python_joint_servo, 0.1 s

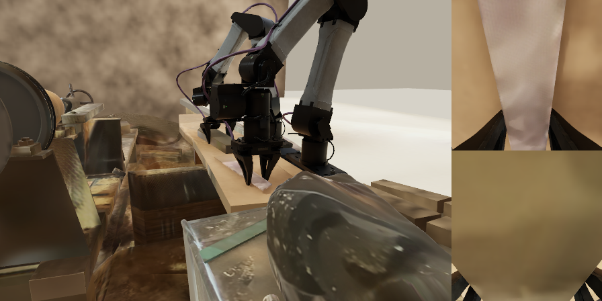R joints -46 97 46 -48 -8 35, 165 -284 21, -1 22 -98, -99 -13 -2, 74. L joints 12 75 30 -45 -4 96, 164 191 34, 0 7 -100, -99 -11 0, 37. Camera 356 782 263, -19 -95 -25, -98 20 -1
right.servo_j([-0.808, 1.699, 0.805, -0.844, -0.142, 0.612])
right.gripper.move(0.074)
left.servo_j([0.214, 1.304, 0.525, -0.781, -0.065, 1.671])
left.gripper.move(0.037)

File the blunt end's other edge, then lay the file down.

right.servo_j([-0.805, 1.704, 0.805, -0.835, -0.124, 0.618])
right.gripper.move(0.040)
left.servo_j([0.214, 1.306, 0.525, -0.781, -0.065, 1.670])
left.gripper.move(0.029)
